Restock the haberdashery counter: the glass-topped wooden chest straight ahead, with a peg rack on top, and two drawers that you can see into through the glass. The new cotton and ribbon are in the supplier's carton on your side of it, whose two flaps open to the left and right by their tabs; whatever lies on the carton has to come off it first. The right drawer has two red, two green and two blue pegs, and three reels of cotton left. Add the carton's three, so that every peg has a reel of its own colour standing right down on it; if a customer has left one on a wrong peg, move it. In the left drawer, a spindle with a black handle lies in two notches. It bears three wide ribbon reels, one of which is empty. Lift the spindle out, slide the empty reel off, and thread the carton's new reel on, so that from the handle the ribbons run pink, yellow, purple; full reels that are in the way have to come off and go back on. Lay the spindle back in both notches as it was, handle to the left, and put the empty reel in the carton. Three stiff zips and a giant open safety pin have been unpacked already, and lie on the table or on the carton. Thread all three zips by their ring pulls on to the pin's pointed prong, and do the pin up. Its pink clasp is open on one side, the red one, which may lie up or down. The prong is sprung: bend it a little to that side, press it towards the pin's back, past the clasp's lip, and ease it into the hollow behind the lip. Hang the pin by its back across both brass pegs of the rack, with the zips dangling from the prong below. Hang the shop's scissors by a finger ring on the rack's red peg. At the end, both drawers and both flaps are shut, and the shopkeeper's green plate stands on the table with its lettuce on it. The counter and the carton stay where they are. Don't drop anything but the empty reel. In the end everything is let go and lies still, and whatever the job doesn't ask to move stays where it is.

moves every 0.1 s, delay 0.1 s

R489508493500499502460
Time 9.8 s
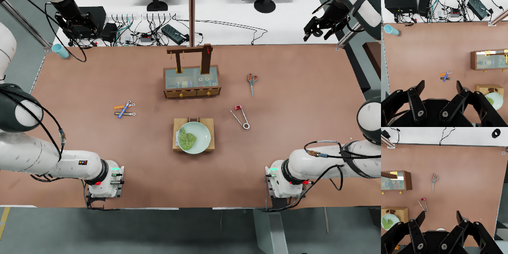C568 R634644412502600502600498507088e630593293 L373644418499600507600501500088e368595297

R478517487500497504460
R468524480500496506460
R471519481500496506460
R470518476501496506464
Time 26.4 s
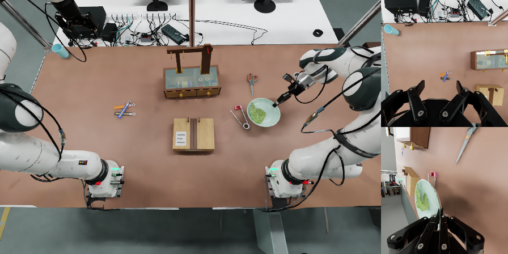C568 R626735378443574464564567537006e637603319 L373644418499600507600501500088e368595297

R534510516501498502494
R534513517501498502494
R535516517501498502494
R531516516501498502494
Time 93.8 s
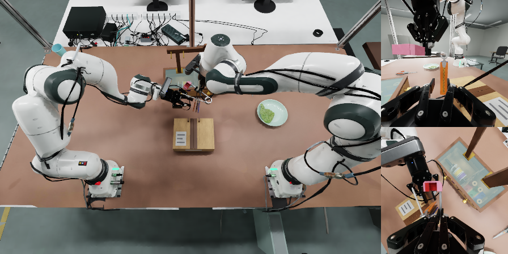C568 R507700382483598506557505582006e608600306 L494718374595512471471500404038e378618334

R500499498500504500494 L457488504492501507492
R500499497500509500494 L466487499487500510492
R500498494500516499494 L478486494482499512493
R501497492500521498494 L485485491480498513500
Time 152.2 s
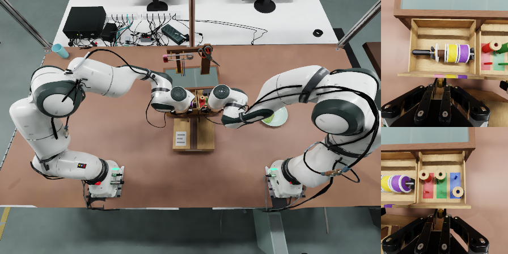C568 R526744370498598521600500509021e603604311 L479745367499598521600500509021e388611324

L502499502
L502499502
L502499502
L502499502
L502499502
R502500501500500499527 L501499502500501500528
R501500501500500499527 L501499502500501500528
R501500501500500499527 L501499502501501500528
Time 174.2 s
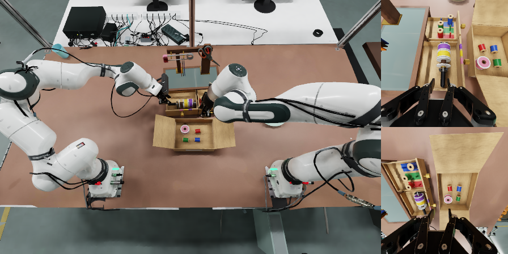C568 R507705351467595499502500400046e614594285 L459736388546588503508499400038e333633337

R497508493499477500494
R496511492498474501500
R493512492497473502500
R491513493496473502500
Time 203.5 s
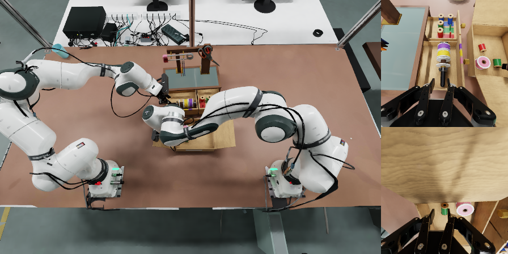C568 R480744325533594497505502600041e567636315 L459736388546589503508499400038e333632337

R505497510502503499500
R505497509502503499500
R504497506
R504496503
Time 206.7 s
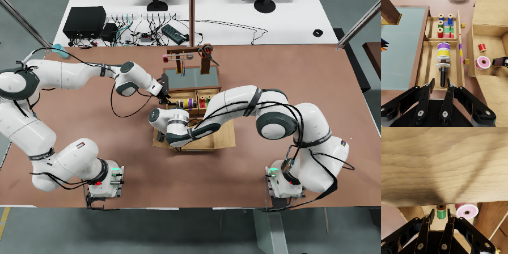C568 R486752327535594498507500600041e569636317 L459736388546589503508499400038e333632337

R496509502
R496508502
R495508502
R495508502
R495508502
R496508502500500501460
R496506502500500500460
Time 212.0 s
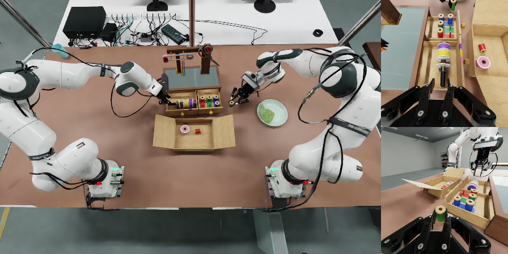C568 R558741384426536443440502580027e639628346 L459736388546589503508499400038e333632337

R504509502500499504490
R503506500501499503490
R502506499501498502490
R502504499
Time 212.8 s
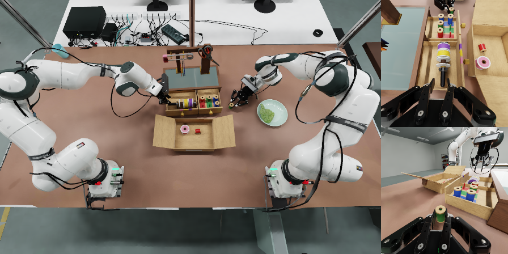C568 R559749385426534442439502579027e641636351 L459736388546589503508499400038e333632337

R500503499e506504501
R500504499e506504501
R499502499
R498499499501500503490
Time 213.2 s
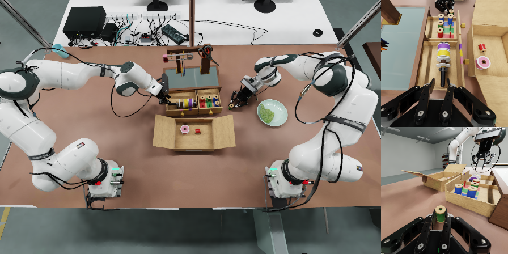C568 R560753385427535442438502579027e641637352 L459736388546589503508499400038e333632337

R498496500501500503490
R498496500501500503490
R498496500501500503490
R499496499501500503490
R499496499
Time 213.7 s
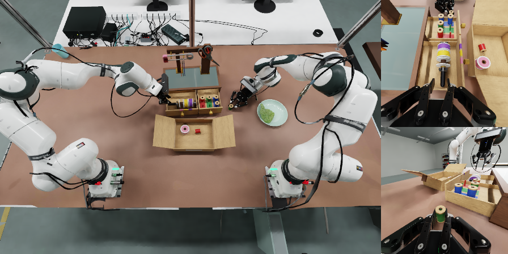C568 R559753385427535442438502579027e641638352 L459736388546589503508499400038e333632337

R500496500
R501496500
R501497499
R500498498
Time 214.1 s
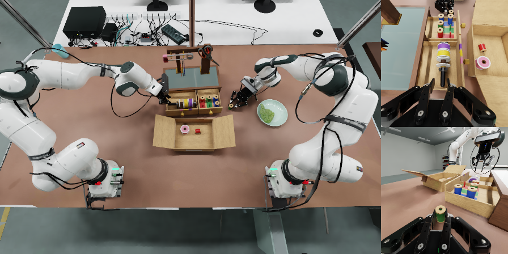C568 R559752386426533442438500579027e643639352 L459736388546589503508499400038e333632337

R500499498
R500499497
R500499497
R501499497
R501500498
R501499498
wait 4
R501499500501500499523
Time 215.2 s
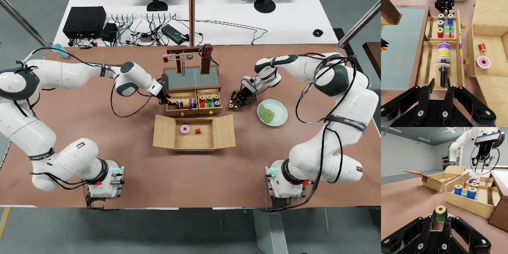C568 R559752385426533442438500579027e643639352 L459736388546589503508499400038e333632337

R501500500501500499523
R501500500501500499523
R501501500500500499517
hold
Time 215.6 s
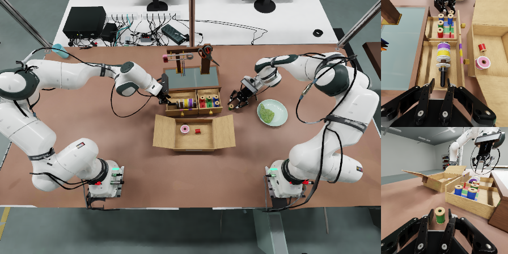C568 R559751385426533442438500579050e643638352 L459736388546589503508499400038e333632337

R500503500
R500489500
R500475500501500499500
R500474500505499493500
R499475499509498488500
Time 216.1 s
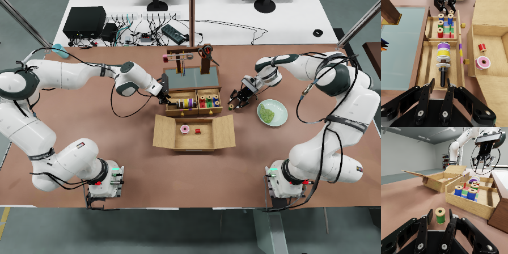C568 R560749386427536442438499578050e641634350 L459736388546589503508499400038e333632337

R498482498512497483500
R497489496514496480500e477455470
R497494495515496478500
R498496495516496478500
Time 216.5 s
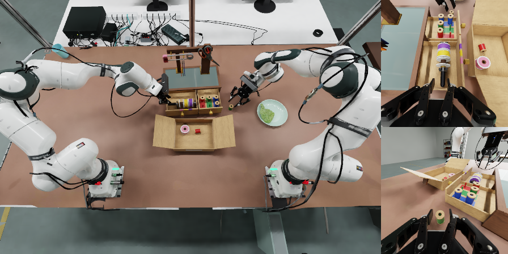C568 R560745386434553446435498576050e637624344 L459736388546589503508499400038e333632337

R499497496516496479500
R500497496516497479500
R501497497517497480500
R501498498517497480500
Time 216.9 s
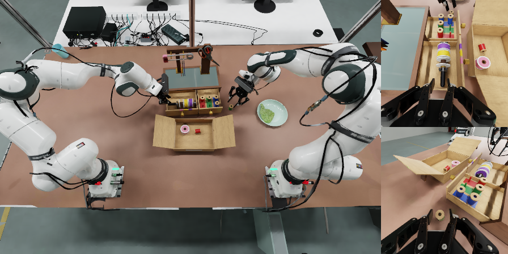C568 R559745386450574455431498573050e630614335 L459736388546589503508499400038e333632337

R502498498517497480500
R502497498517497480500
R502497499518497480500
R502497500518497481500
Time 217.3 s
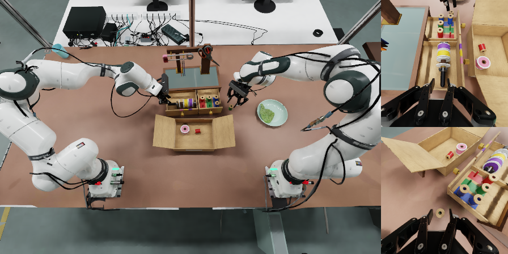C568 R560745386471591471427499568050e622607325 L459736388546589503508499400038e333632337

R501497500519498481500
R501497500519498482500
R501497500517498484500
R501496499515499486500
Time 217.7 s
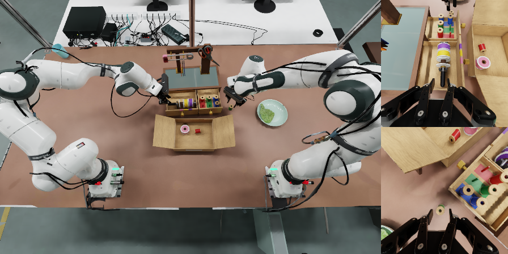C568 R560744386488598487424499565050e618603318 L459736388546589503508499400038e333632337

R501497500510500490500
R501498501507501493500
R501499503504501496500
R502499504502502498500
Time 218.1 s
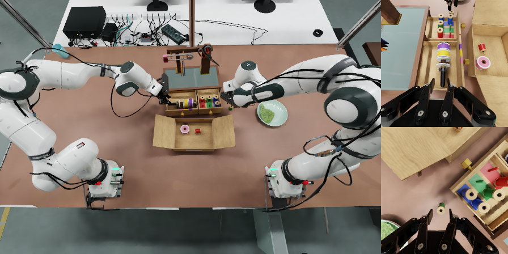C568 R560744385498600498422500563050e615601314 L459736388546589503508499400038e333632337

R501500504
R500500503
R500500502
R499500502
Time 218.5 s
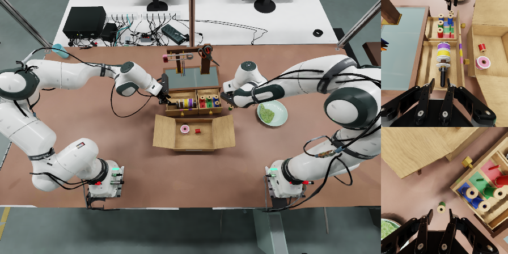C568 R561744386499600499422500563050e615601313 L459736388546589503508499400038e333632337

R498500501
R498499501
R498499502
R499499502
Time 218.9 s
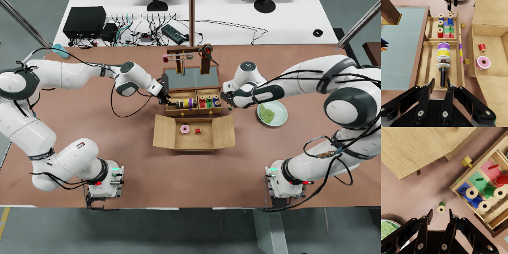C568 R560744386500600500423500564050e615601313 L459736388546589503508499400038e333632337

R499499502
hold
hold
hold
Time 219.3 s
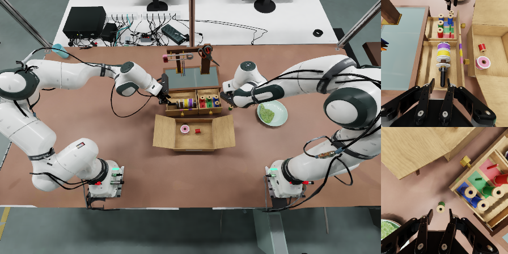C568 R560743386499600500423499564050e615601313 L459736388546589503508499400038e333632337

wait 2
R501512500
R502523500
R502527500
R500529500
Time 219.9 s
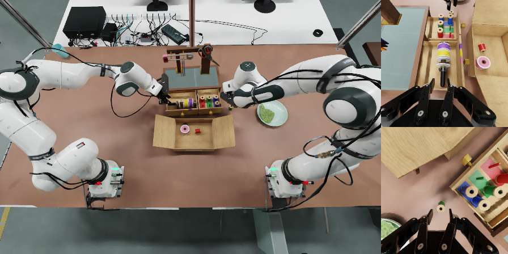C568 R561745386500600500423500564050e615602314 L459736388546589503508499400038e333632337

R499525500
R498519501
R497514501
R497510502
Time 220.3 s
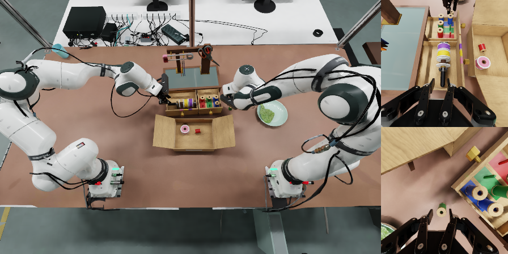C568 R562750386501600499423501564050e614604318 L459736388546589503508499400038e333632337

R496508502
R496507502
R496507502
R497507502
R497507502
R497507501
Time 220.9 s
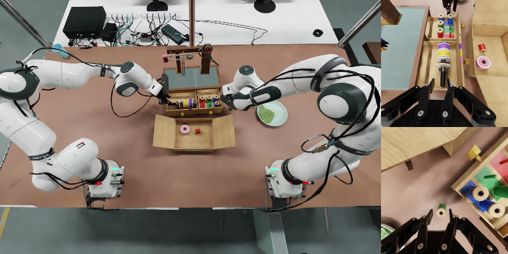C568 R561751386500600500423500564050e613604318 L459736388546589503508499400038e333632337

R498506501500500501460
R498503500500500500460
R499500501500500500460
R500498501500500500466
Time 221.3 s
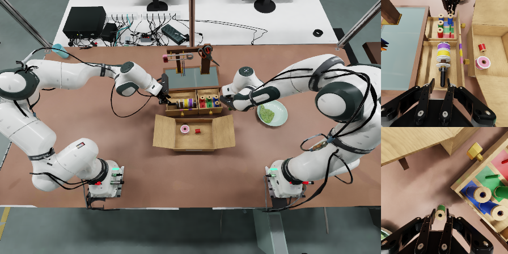C568 R561753386500600500423500564032e613605320 L459736388546589503508499400038e333632337

R500498500500500500471
R501499499500500500471
R501484499500500500471
R501468499
R499450498
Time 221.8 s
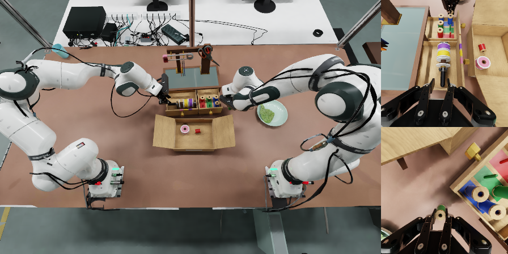C568 R560752387499600500423499564029e613605319 L459736388546589503508499400038e333632337

R497436496
R487426493
R479423491
R464432490
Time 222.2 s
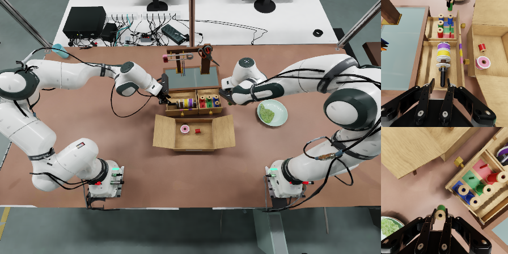C568 R557737389500600501424500565029e614601312 L459736388546589503508499400038e333632337

R452443490
R447464491
R445481491497500501490
R447493493497500501490
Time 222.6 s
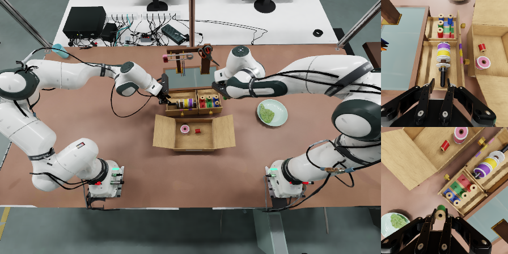C568 R543719387500600503423498564029e614598306 L459736388546589503508499400038e333632337

R462501496497500501490
R465512499497500500490
R466520501
R465523500
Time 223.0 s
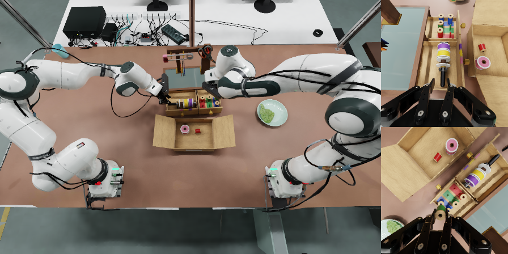C568 R532720386499600502423498564029e610601309 L459736388546589503508499400038e333632337

R471527499
R480528499
R490522501
R495517502
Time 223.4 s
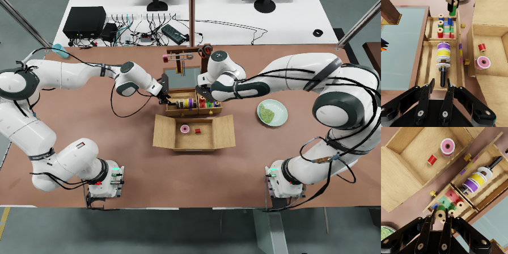C568 R525728385500600500423500564029e606605316 L459736388546589503508499400038e333632337

R497513502
R498507502
R498506501
R498506501
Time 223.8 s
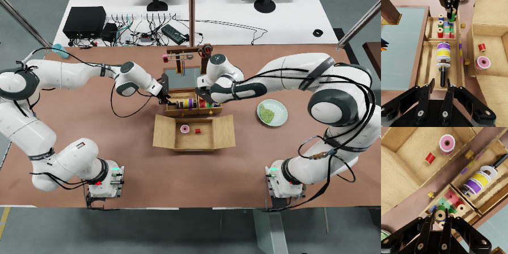C568 R525732385500600500423500564029e605607319 L459736388546589503508499400038e333632337

R498506501
R498505500
R498505500
R498504500
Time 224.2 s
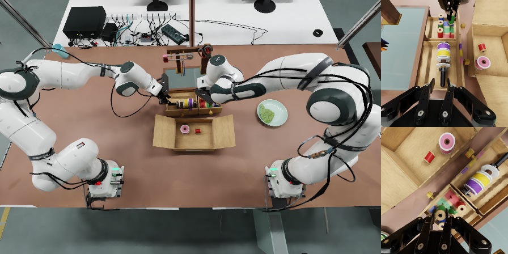C568 R525734385500600500423500564029e604608320 L459736388546589503508499400038e333632337

R499504500
R499504500
R499505500
R499505500
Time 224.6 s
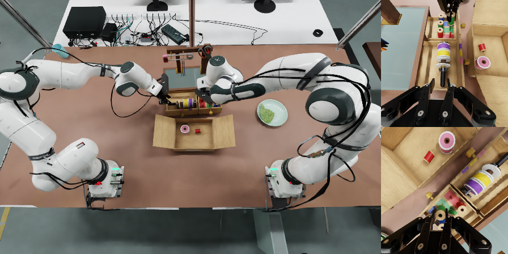C568 R525735385500600500423500564029e604608320 L459736388546589503508499400038e333632337

R499506500
R499506500
R499504499
R499502499
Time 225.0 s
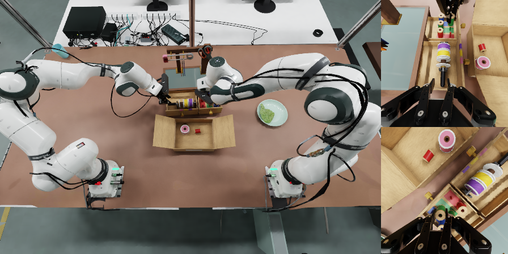C568 R525737386500600500423500564029e604609321 L459736388546589503508499400038e333632337

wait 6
R500503499
R500505499
R500510499499500501490
R500514499
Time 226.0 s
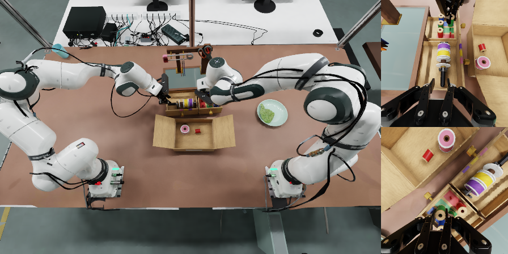C568 R524737386500600500423500564029e604609321 L459736388546589503508499400038e333632337

R500515499
R499513500498500501490
R499509500
R499506500
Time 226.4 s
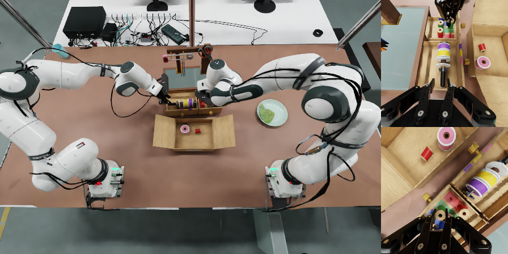C568 R524741386499600499423500564029e603610323 L459736388546589503508499400038e333632337

R499503500
hold
R499501500499500501514
R499501500499500501506
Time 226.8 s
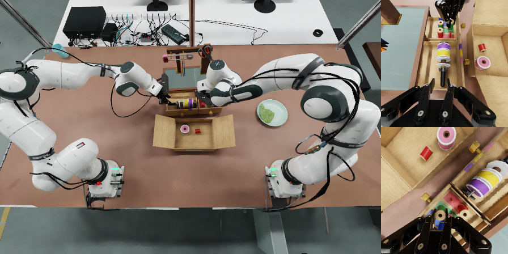C568 R524742386499600499423500564029e603611323 L459736388546589503508499400038e333632337

R499501500499500501506
hold
R499484500
R499466500
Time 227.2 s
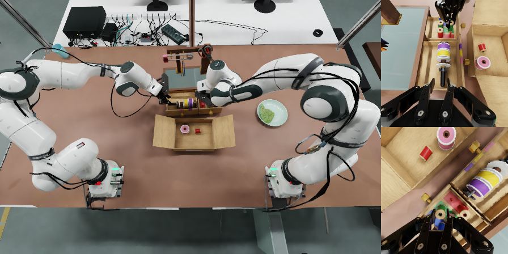C568 R524742386499600499423500564035e603610323 L459736388546589503508499400038e333632337

R494455491501505498500
R490448480503509496500
R483453467506514494515
R480462458507517491515
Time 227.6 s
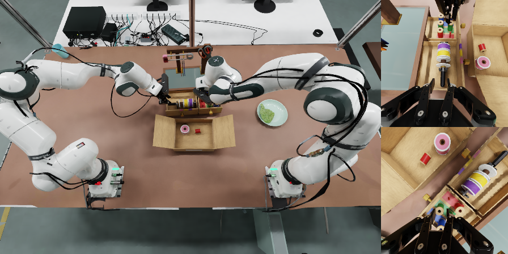C568 R520732384500600501428499570035e603608319 L459736388546589503508499400038e333632337

R486475463507515491515
R487484465507515490500
R488489468507516490500
R491491476506514491500
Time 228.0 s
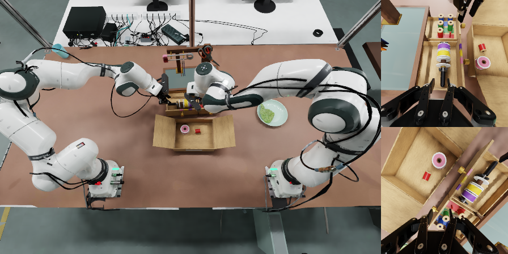C568 R514727372507600506438500579050e600606313 L459736388546589503508499400038e333632337

R487494474506515490500
R484496473507517489500
R485499478506515490500
R481504475505515490500
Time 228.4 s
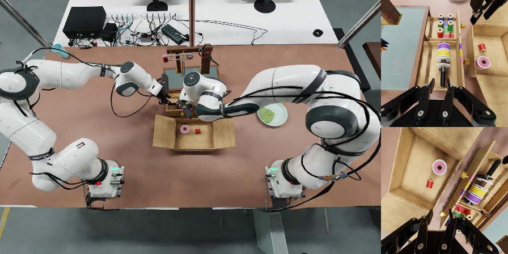C568 R510725362517598509451500587050e596607310 L459736388546589503508499400038e333632337

R479508474505516489500
R483508480504514490500
R480512478504515489500
R479516477504516488500
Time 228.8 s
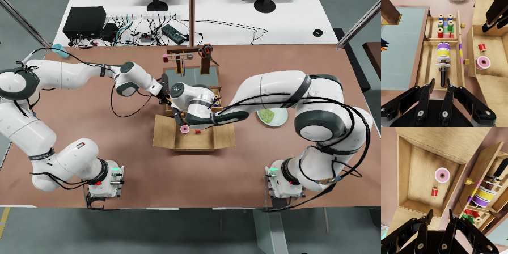C568 R505728352527596509465501594050e588611310 L459736388546589503508499400038e333632337

R483514483504514489500
R483519486504511491500
R486520490503509493500
R490519493503507494500
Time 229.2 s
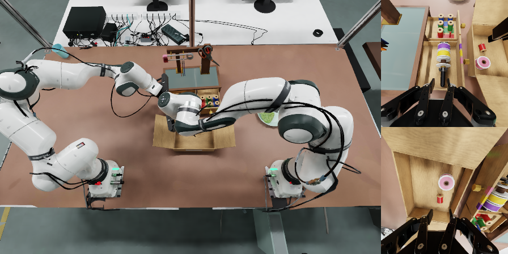C568 R500733344536593507478501597050e579619311 L459736388546589503508499400038e333632337

R492516495502505495500
R495508498502503496500
R498506501502502497500
R501504502503502498500
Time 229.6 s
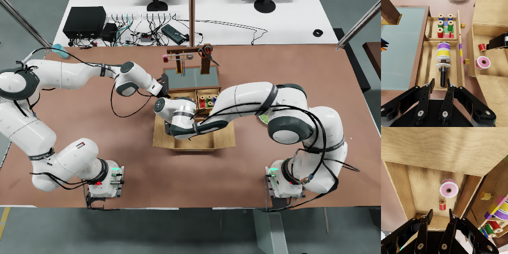C568 R497740341540592505482502598050e574624312 L459736388546589503508499400038e333632337

R503504503503501498500
R503505503503501498500
R503505502502501498500
R503506502
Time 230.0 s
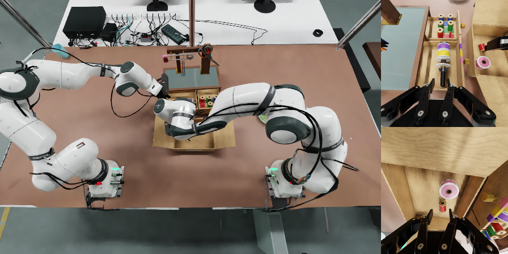C568 R498742341541591505484502599050e573626312 L459736388546589503508499400038e333632337

R503507503
R502504503
R502502503
R501499503
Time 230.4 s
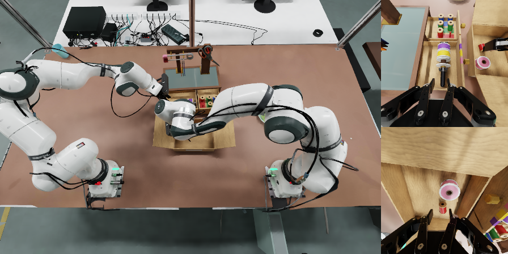C568 R499744341541591505484502599050e573626312 L459736388546589503508499400038e333632337

R501498503
R501498503503500500500
R501497503503500500500
R501498502
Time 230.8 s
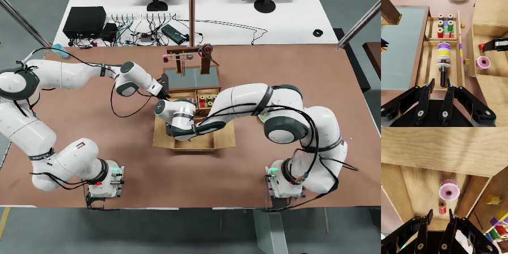C568 R499744341541591505484502599050e573627312 L459736388546589503508499400038e333632337

R502498501
R502498500
R502497500
R502497500
